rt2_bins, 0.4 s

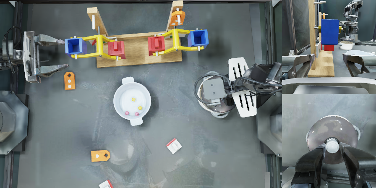R 88 -239 116, -5 22 -98, 99 16 -1, 26. L 201 231 114, 10 -99 5, -100 -9 3, 59. Camera -2 -9 857, 12 1 -99, 1 -100 -1

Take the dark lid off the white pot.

0 155 119 132 124 141 114 255 128 128 128 128 128 128 1
